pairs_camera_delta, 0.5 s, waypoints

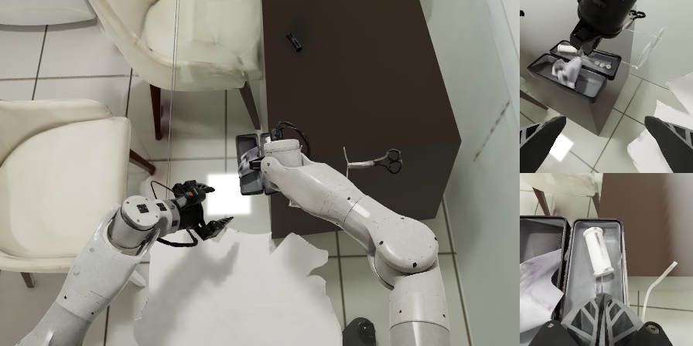R 44 -25 1267, -3 -5 100, 99 -11 3, 1. L -99 78 1153, 64 -9 76, 53 77 -36, 82. Camera 1181, -2 -40 -92

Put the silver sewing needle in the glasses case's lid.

R: position x=+0 y=+0 z=+0 rotation rx=-0.1 ry=+0.0 rz=+0.1 grip=-1 | L: position x=+20 y=-1 z=+6 rotation rx=+0.1 ry=+0.2 rz=+1.5
